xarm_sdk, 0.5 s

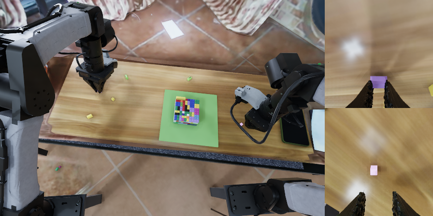R 218 -313 46, 0 1 -100, 61 -79 -1, 30. L 380 195 17, -31 14 -94, -39 -92 0, 14. Camera 55 -2 550, 41 -5 -91, -6 -100 3
right.set_servo_cartesian([218.4, -313.1, 46.2, -179.6, 0.0, 37.7])
right.set_gripper_position(270)
left.set_servo_cartesian([380.0, 195.0, 16.8, -179.7, 20.1, -22.7])
left.set_gripper_position(126)

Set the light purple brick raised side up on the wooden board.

right.set_servo_cartesian([218.4, -313.2, 46.4, -179.6, 0.0, 37.8])
right.set_gripper_position(258)
left.set_servo_cartesian([329.4, 164.0, 105.5, -178.4, -2.4, -8.3])
left.set_gripper_position(0)
